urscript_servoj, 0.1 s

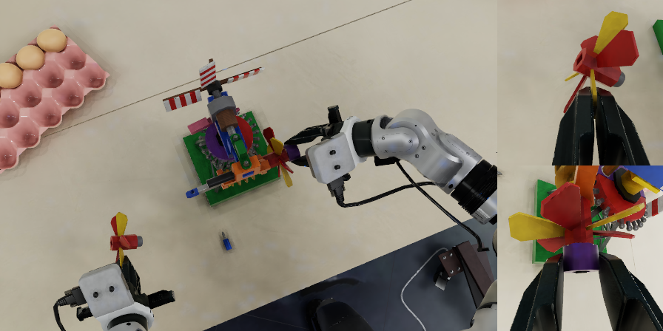R joints -56 -63 46 8 23 -7 47, 337 -87 110, 31 73 -61, 87 5 49, 24. L joints -34 92 -62 -41 -90 -14 45, 267 195 91, 83 -5 -55, -1 -100 9, 2. Camera 141 53 829, 26 -9 -96, -33 -94 0
servoj([-0.9728, -1.1047, 0.7996, 0.1452, 0.3966, -0.1176, 0.8152]) # right
rq_move(181) # right
servoj([-0.5871, 1.6122, -1.0886, -0.7114, -1.5683, -0.2368, 0.7809]) # left
rq_move(248) # left

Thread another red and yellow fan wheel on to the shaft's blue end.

rq_move(255) # right
servoj([-0.6541, 1.4351, -1.0471, -0.7531, -1.6216, -0.2767, 0.9488]) # left
rq_move(255) # left
